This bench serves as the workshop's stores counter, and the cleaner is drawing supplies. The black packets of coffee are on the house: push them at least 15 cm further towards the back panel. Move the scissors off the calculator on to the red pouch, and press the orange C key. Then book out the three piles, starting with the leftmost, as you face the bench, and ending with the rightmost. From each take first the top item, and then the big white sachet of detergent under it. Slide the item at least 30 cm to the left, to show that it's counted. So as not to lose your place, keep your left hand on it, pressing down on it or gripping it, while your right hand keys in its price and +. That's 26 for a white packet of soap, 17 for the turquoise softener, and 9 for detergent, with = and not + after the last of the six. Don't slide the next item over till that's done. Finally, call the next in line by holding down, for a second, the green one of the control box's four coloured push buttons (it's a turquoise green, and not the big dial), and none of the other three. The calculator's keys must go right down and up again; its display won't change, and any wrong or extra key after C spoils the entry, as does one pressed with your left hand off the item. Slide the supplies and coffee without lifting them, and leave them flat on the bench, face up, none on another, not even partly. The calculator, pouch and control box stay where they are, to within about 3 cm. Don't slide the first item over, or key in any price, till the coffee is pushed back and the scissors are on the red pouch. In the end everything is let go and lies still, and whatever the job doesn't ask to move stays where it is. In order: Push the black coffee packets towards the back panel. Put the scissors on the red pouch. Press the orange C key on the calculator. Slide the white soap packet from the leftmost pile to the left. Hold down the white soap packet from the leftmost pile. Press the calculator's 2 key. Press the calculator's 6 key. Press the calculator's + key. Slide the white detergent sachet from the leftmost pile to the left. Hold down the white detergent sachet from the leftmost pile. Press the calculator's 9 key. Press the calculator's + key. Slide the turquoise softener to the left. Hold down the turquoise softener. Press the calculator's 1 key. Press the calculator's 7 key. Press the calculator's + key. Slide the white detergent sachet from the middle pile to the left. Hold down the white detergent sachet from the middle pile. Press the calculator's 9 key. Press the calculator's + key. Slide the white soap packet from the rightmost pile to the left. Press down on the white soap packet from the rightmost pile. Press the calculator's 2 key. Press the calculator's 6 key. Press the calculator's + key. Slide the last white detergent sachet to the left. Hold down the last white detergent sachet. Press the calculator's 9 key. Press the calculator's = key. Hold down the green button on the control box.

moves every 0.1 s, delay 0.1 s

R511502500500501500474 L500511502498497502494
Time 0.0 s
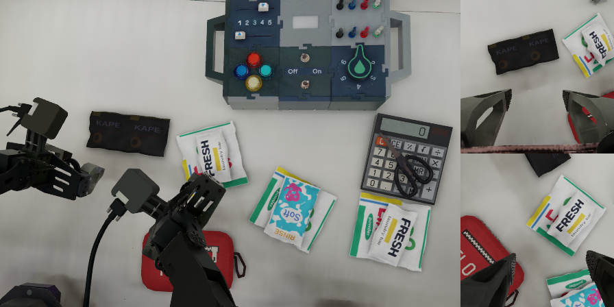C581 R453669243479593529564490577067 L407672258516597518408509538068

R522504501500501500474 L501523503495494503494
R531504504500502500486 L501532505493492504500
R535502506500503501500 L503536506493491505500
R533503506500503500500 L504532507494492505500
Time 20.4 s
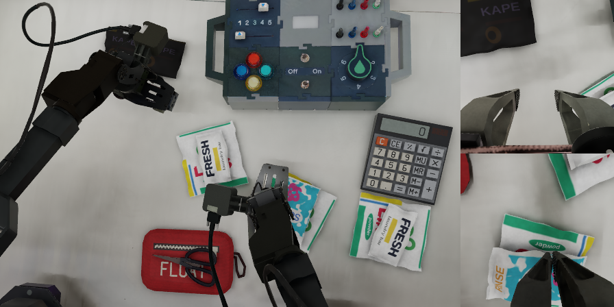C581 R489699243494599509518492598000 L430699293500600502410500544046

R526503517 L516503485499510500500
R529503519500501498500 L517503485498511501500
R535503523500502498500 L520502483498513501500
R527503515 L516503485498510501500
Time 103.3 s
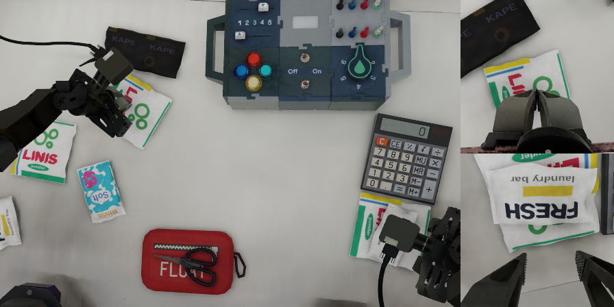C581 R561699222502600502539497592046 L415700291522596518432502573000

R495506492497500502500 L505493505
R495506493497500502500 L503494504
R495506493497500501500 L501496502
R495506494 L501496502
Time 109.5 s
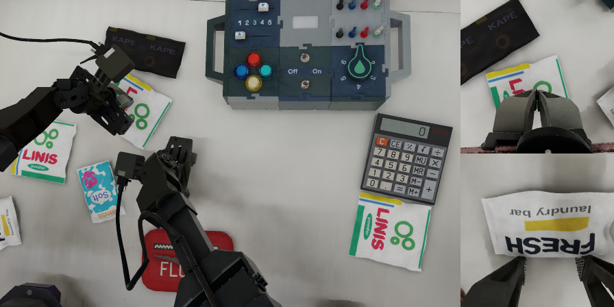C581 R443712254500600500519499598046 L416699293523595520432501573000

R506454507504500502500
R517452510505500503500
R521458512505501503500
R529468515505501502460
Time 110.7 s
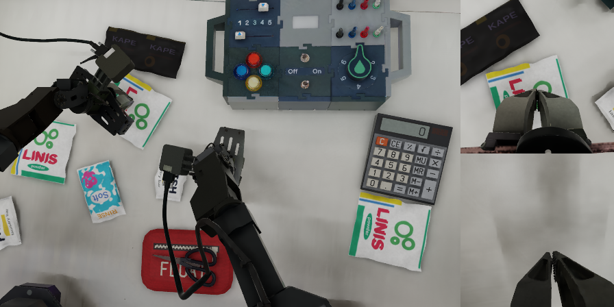C581 R472697257503600507520492598000 L416699292523595520432501573000

R538490515506501501500 L508506473496500502500
R528490513505502501500 L505505480
R528490512505501501500 L508503476498500502500
R531490512505500501500 L511503468498499502500
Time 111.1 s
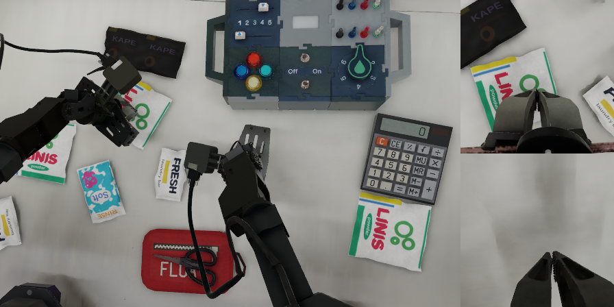C581 R483697259503599510520490597000 L418700286521596517432502574000

R539490514505501501500 L515503461498500503500
R529491513504502501500 L511504473
R528491511505502500500 L510504472498500502500
R530491511505500500500 L509505467497499503500
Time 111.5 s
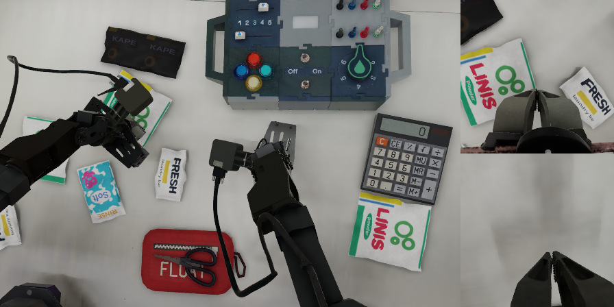C581 R494697260504599512521488597000 L423700276519597515432501574000

R537492512505500500500 L513505460497500503500
R531492512505502501500 L512505467497501503500
R532492511505502501500 L512507468497501503500
R535492512505501500500 L511510466497500503500
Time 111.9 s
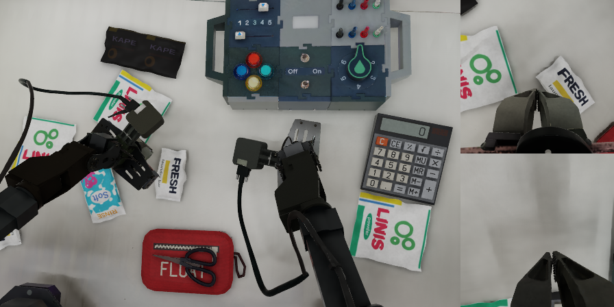C581 R504697262505599514520485597000 L427700265516598513432501573000

R542492513505501500500 L513511461497500503500
R530491511505502500500 L509509472
R529492512505502500500 L505514483
R532493514505501500500 L501521489
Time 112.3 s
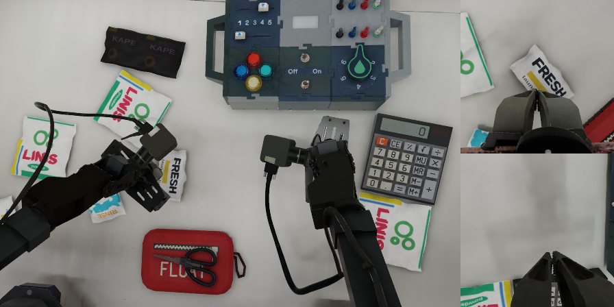C581 R516697264505598517521483596000 L431702255514598511432501574000

R540495516505501500500 L500528489498499502500
R532495515504502500500 L498526488496500503500
R532495514504502499500 L498520491497500502500
R535495513504502499500 L498515495499500501500
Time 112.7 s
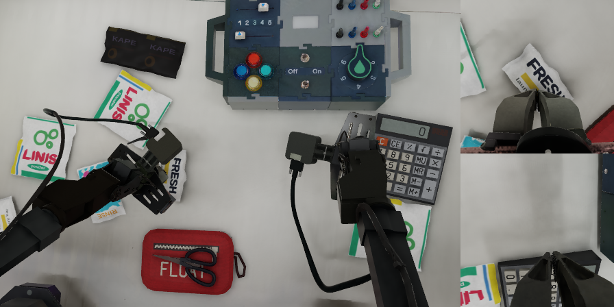C581 R527697266506598519520480596000 L433706254514598512432501573000

R543495514505502499500 L499513498
R533495512504503500500 L498512496
R530497510504502500500 L498511495
R528499509504501499500 L498510496
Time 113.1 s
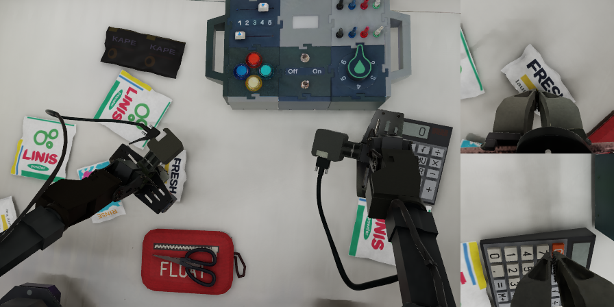C581 R538697267507598521521478595000 L433708254514598512432500573000

R530500508505501499500 L498510495
R527499507504502499500 L498509496
R519501504503502500500 L498509495
R513502501 L498508496
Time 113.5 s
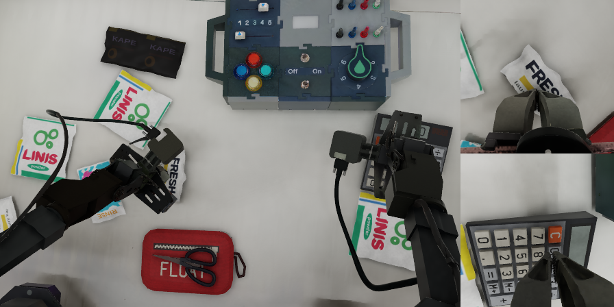C581 R546699267508597523521476595000 L433708255514598512432500573000

R509502500 L498508496
R507503497 L498508495
R506504496500501500500 L498508495
R506504496 L497508495
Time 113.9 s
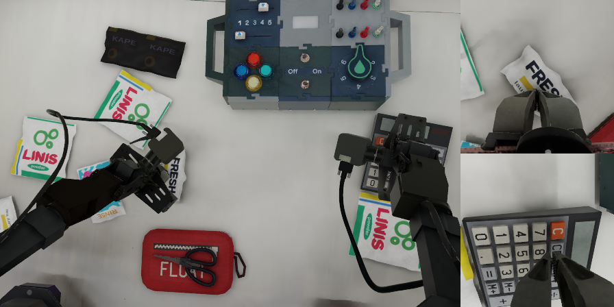C581 R547701266507597524521475595000 L433708255514598513432500573000

R506504496 L498508495
R506502497 L497507495
R506500499 L497507495
R506499500 L497507495
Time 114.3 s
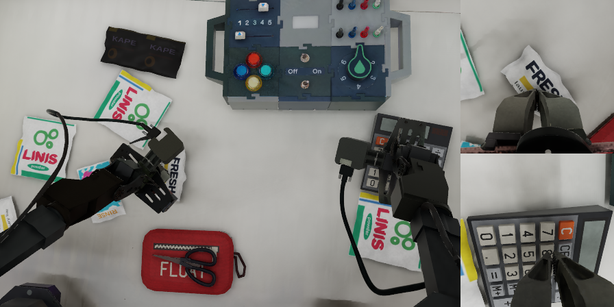C581 R548703265507597523521476595000 L433708255514598513432500573000

R505498501 L498508494
R505498501 L498508495
R504498501 L497508494
R504498501 L497508494
R503498501 L497508494
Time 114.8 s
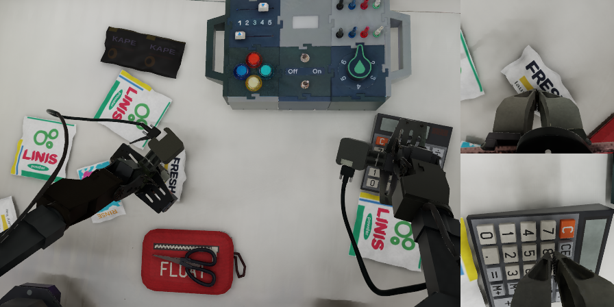C581 R548703264507597523521476595000 L433708255514598513432500573000

R502498501 L498507495
R501498501 L497508494
R501498501 L497508494
R501498501 L497508494
R500498501 L497508494
R500498501 L497508494
R500498501 L498508494
R500498501 L497508494
L498507494
L497507495
L497508495
L497508494
L497508494
L498507494
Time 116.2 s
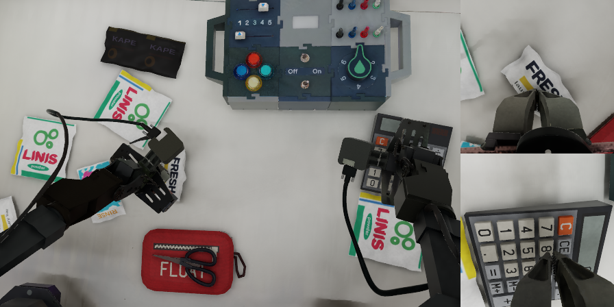C581 R549702264508597524522475594000 L433708255514598513432500573000

R500509488495500501500 L497507495
R498518476491500503500 L497507494
R498525468488500504500 L498507494
R495530463486501504500 L497508495
R491532462485501505500 L497508494
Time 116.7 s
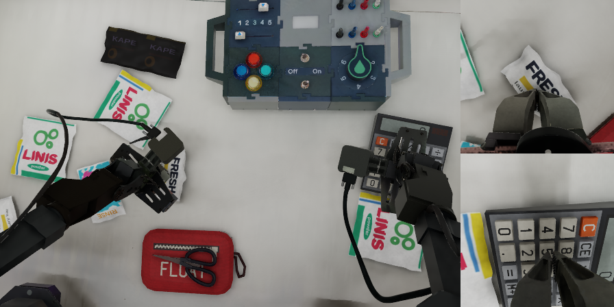C581 R548706258505599516522483596000 L433708255514598513432500573000

R489530464486501504500 L498507494
R492521475491501503500 L497507494
R494516480493500502500 L497508494
R498507492497500501500 L497508494
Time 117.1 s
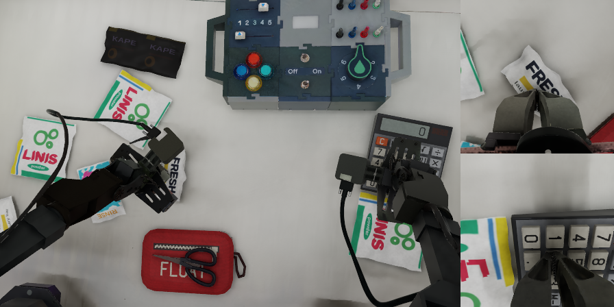C581 R547710254503599510523490597000 L433708255514598513432500573000

R502498503502500499500 L497508494
R504492511505500498500 L498507494
R507484521508500497500 L498507495
R509477529511500497500 L498507495
R510477530511500497500 L497507495
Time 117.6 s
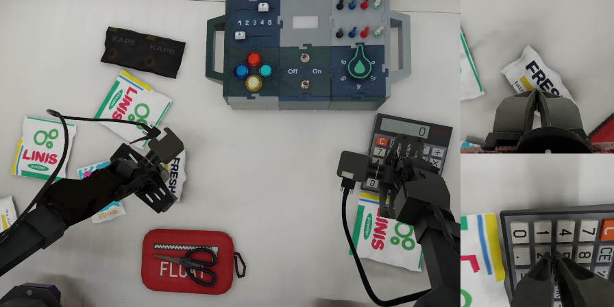C581 R549707257505599515522484596000 L433708255514598513432500573000

R520484527507500498500 L497508494
R529491524 L497507495
R522506503496501501500 L498507495
R509522482490502503500 L497508494
